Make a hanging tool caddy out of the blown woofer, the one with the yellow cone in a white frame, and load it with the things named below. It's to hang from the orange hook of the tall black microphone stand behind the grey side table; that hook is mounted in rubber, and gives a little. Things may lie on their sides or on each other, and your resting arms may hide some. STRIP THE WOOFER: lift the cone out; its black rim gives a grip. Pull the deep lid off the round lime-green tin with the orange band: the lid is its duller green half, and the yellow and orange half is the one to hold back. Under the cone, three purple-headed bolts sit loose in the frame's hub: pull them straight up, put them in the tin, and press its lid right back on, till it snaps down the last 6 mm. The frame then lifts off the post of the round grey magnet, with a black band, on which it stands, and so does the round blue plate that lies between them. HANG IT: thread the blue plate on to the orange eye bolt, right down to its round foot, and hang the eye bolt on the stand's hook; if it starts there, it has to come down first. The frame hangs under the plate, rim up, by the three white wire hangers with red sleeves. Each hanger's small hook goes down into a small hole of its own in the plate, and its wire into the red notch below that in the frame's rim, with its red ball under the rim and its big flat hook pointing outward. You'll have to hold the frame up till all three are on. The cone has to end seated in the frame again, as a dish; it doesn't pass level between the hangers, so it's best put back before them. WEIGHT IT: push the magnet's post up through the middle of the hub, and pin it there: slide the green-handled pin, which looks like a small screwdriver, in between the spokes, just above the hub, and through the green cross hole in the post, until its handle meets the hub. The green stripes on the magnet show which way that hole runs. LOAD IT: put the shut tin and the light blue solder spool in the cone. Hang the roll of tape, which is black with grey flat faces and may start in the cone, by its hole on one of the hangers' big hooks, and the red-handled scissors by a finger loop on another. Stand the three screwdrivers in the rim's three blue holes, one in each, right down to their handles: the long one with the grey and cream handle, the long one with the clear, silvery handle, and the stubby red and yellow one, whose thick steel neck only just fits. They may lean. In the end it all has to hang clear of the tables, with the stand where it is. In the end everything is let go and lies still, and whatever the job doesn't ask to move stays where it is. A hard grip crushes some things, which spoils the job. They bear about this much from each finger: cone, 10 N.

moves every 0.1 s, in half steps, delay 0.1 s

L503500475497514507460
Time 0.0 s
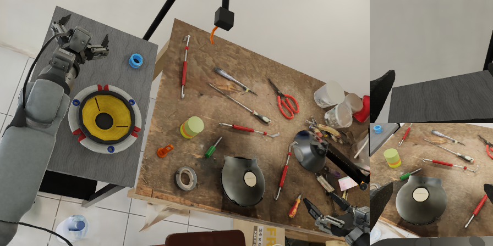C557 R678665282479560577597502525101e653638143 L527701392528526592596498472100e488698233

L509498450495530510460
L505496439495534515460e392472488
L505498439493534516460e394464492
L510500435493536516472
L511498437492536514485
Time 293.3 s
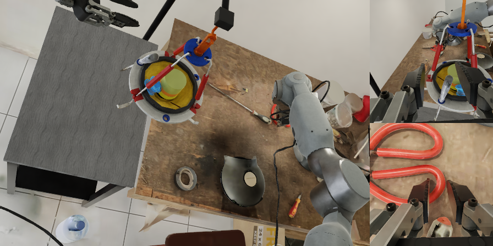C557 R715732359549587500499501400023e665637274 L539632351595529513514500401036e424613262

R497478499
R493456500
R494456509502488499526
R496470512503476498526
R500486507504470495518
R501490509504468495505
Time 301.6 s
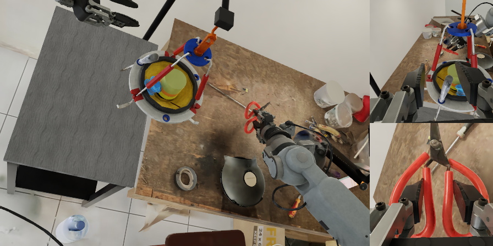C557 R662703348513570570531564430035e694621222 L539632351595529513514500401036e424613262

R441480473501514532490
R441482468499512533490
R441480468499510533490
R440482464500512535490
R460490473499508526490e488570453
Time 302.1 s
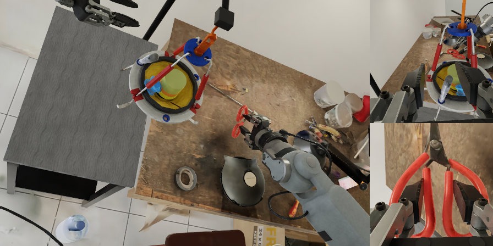C557 R647700340500573568505568427035e693626215 L539632351595529513514500401036e424613262

R454488467499508529490e477588444
R448488461498510532490
R459488471499508526490
R461486475500506523490e469566460
R451486469498504527490e458582458
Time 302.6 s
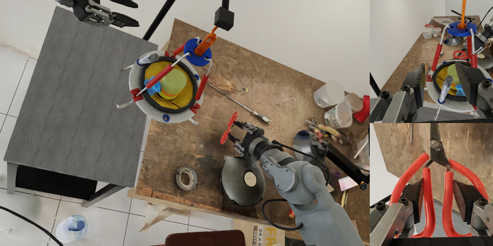C557 R635698332487573567485565426035e688644204 L539632351595529513514500401036e424613262

R456488473497504523490
R458488477497504523490
R445490471494504529490e445578471
R458494477496504524490e446574477
R460492484496506524490
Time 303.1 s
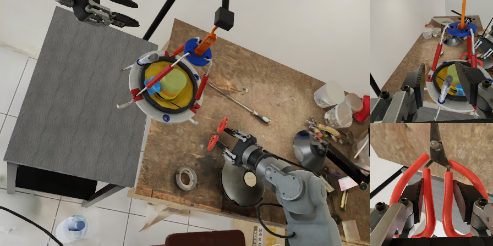C557 R622697324472572564469556423035e678662197 L539632351595529513514500401036e424613262

R456496485493506527490
R464498487494502520490e449556493
R473500493494504518490e448554499
R473496498495506519490
R475498497494504518490
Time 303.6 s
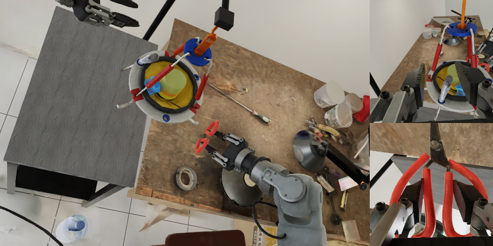C557 R612696320460569561457544422035e666675195 L539632351595529513514500401036e424613262

R481500500495504515490e450542507
R492500502498504508490e446544507
R492496507
R492496507499502503490
R489498505e460530515
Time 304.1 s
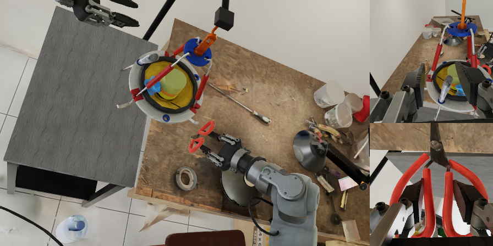C557 R608697320456567560451538421035e657683196 L539632351595529513514500401036e424613262

R490498506e447538516
R489494509500502504490
R492496507
R493500504500500504490
R495500503e471516506
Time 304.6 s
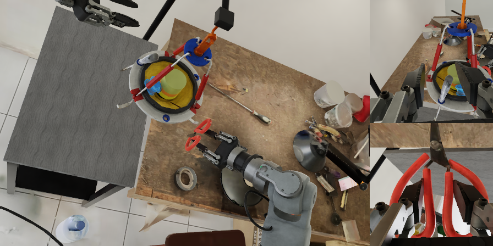C557 R605697321455567559451536421035e650688199 L539632351595529513514500401036e424613262

Re474514507
R502496503
R504498502
hold
hold
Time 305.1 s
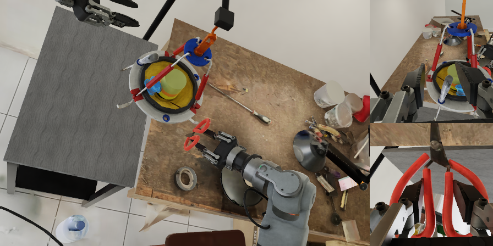C557 R605697321454566559450536421036e647690200 L539632351595529513514500401036e424613262

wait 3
R495496499
R487492494499502498490
R479490492
R475490494502500499490
R476496503e485508509
R473498509e485510518
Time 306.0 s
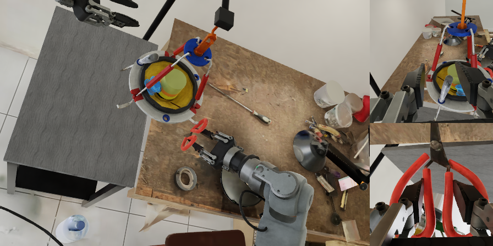C557 R601696320456567560449536422036e646690200 L539632351595529513514500401036e424613262

R471498513
R474500516
R482506513
R488510512
R496514509
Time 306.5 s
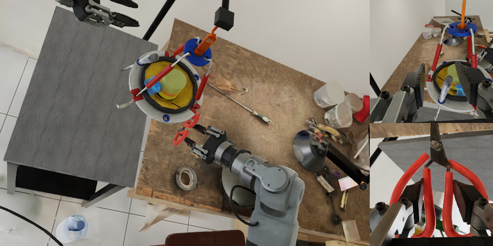C557 R596696323456567560449537422036e644692204 L539632351595529513514500401036e424613262

R498514508
R502518508
R501518506
R501520506
R500518507
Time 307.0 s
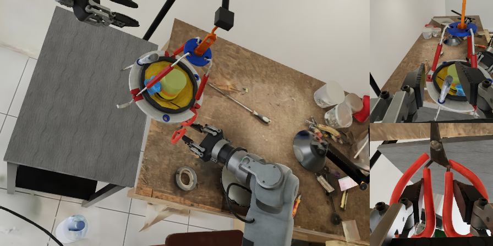C557 R596700326456566560449537422036e643692204 L539632351595529513514500401036e424613262

R499512503500500500514
R500504500500500500512
R499502498500500500510
hold
hold
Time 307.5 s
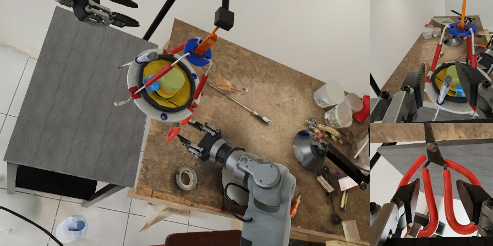C557 R596702326456566560449537422046e642692204 L539632351595529513514500401036e424613262

hold
hold
R509484488
R519470474
R530458465
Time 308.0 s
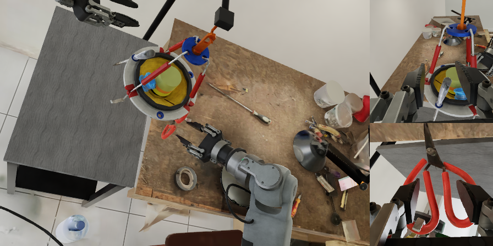C557 R597700324455566560449537422046e643692203 L539632351595529513514500401036e424613262

R531454462
R521472478
R509490495
hold
hold
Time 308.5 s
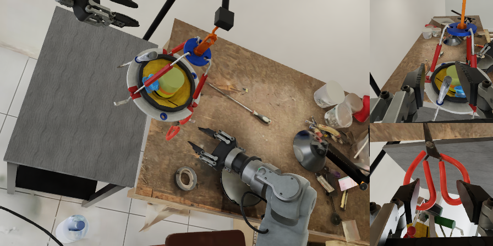C557 R602693319456566560449537422046e646690200 L539632351595529513514500401036e424613262

hold
hold
hold
hold
hold
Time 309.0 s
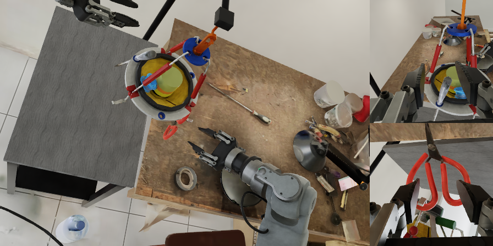C557 R602693319456566560449537422046e646690201 L539632351595529513514500401036e424613262

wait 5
R501504502e502500503
R505512511497498499500e506498513
R510522524496496498500e512498528
R517532539495494496500e515496540
R520544549494492494500e518494550
R528552558491490494500e522492559
R535558565490490492500e525486569
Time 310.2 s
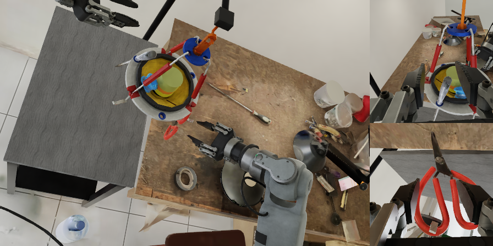C557 R605701327455570555455535418046e650689209 L539632351595529513514500401036e424613262

R547560570489492490500e529480574
R558564572487492489500e531474577
R571564574487492489500e533468581
R585562575487494487500e534460580
R601558570486496485500e533454578
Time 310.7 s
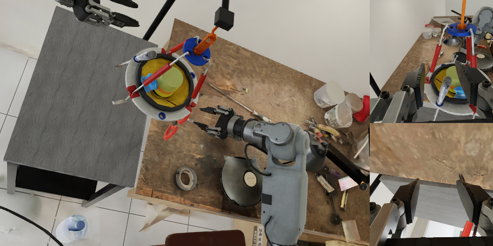C557 R618715345457579544466531411046e657682227 L539632351595529513514500401036e424613262

R614548564484498486500e532448576
R626540557484500486500e532442572
R638530550487504487500e532438565
R645520538487506487500e530436557
R649510526487508487500e528436551
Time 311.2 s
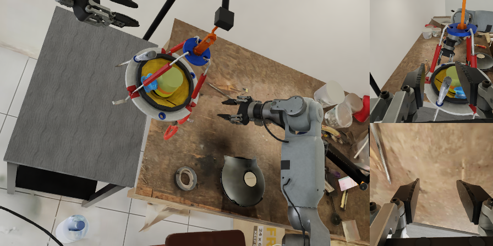C557 R648725359467589533471524407046e666669245 L539632351595529513514500401036e424613262

R649498517489510490500e525436545
R644492506490510492500e523438538
R634488498490512492500e521442531
R620484493493512492500e517448525
R602482487494510494500e514456519
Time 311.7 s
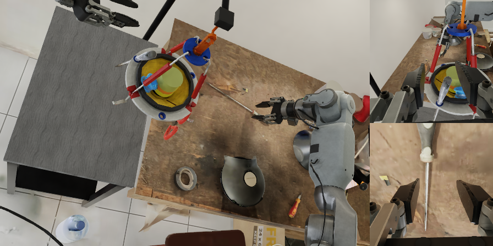C557 R683724361478594527466519408046e672654255 L539632351595529513514500401036e424613262

R583484487496508498500e511464514
R559488490497506499500e508474509
R535494493e505484504
R512498497e503494501
hold
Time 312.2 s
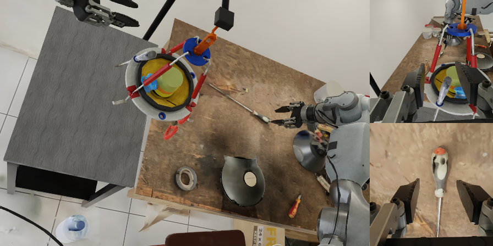C557 R699720359481595526461517409046e674647258 L539632351595529513514500401036e424613262

hold
hold
hold
R498520501500500500489
R497536502500502500489
R493540500499500498493
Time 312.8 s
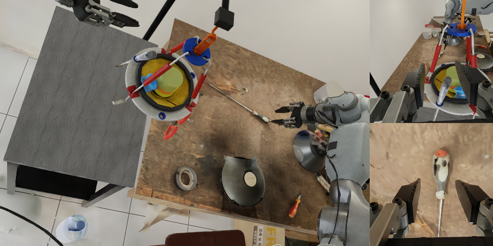C557 R700722359481595527461518410041e674647258 L539632351595529513514500401036e424613262

R495534499
R496526500e480522510
R496524500e478522511
R490516503
R498512501
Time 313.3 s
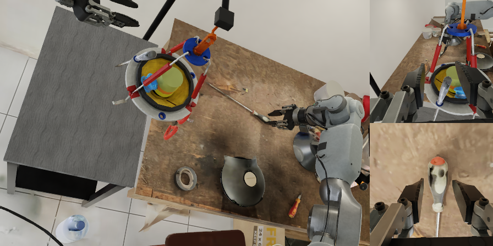C557 R699729359482595526461517409036e671651260 L539632351595529513514500401036e424613262

R499510503
R497512502
R497510502
R498512501
R498512501
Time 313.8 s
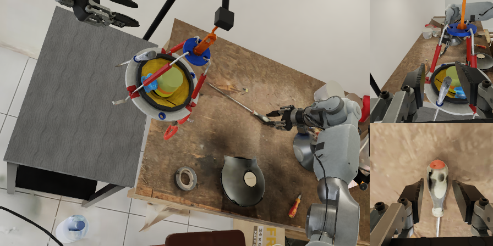C557 R699731360482595526461517410036e670651260 L539632351595529513514500401036e424613262

R498508501500500500463
R498502501500500500463
R497502499500500500476
R497502499500500500476
R498502501500500500476
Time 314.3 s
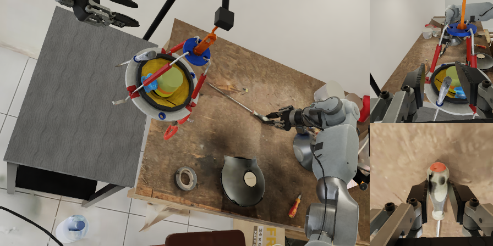C557 R699732360482595526461518410025e670651260 L539632351595529513514500401036e424613262

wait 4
R500472500
R500442500
R493428511507492496490
R485434521512482493490
R472450524513472487490
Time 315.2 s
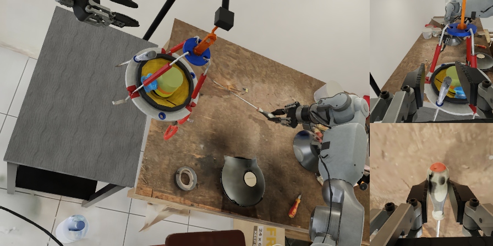C557 R698723361483595527465520409025e672650258 L539632351595529513514500401036e424613262

R470456523515468486490
R466456521516468483490
R468456520517468482490
R462454518515466482490
R462452514515466482490
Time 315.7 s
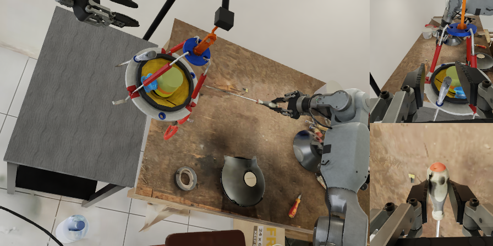C557 R690712366486593535494535406025e675651252 L539632351595529513514500401036e424613262

R456446513515466482490
R457444510514468480490
R451440511515468482490
R449438508515466482490
R449438505516468481490
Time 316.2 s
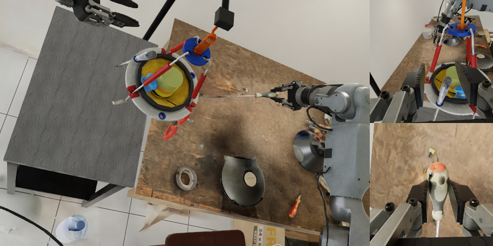C557 R679698370490590543527544415025e679649248 L539632351595529513514500401036e424613262

R448438506516468481490
R445438503516468481490e524470478
R447436502517470482490e527464474
R451436500519470481490
R448438499521468480490
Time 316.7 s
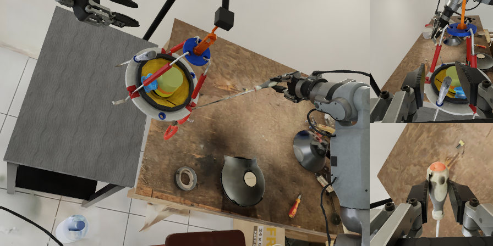C557 R667683371491584554556549433025e683644242 L539632351595529513514500401036e424613262

R447440497521470480490
R449440496520472483490
R446438496523472484490e522468470
R450438495525472483490e522462468
R450440491523472484490
